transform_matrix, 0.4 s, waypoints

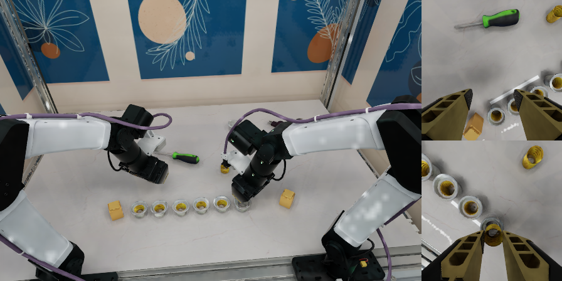R 207 -118 63, 23 20 -95, 66 -75 0, 26. L 282 143 84, 36 -20 -91, -50 -87 0, 68. Camera -297 19 676, 77 -7 -64, -9 -100 0
right matrix: 0.718 0.656 0.233 0.207 0.624 -0.755 0.203 -0.118 0.309 0.000 -0.951 0.063; gripper: 0.026
left matrix: 0.789 -0.501 0.356 0.282 -0.458 -0.866 -0.203 0.143 0.410 -0.003 -0.912 0.084; gripper: 0.068

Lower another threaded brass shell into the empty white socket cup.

right matrix: 0.696 0.662 0.278 0.210 0.617 -0.750 0.240 -0.112 0.368 0.005 -0.930 0.068; gripper: 0.022
